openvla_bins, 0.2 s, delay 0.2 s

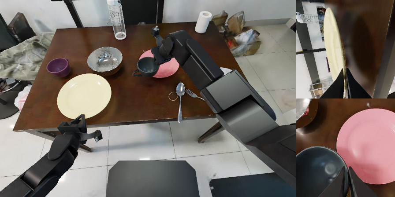R 36 -172 606, -37 15 92, 82 -42 39, 8. L -267 76 533, 0 -64 77, 2 77 64, 4. Base. Camera 548, 0 -50 -87

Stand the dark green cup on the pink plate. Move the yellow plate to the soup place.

142 113 138 129 139 149 0 136 131 129 126 135 140 0 128 128 128
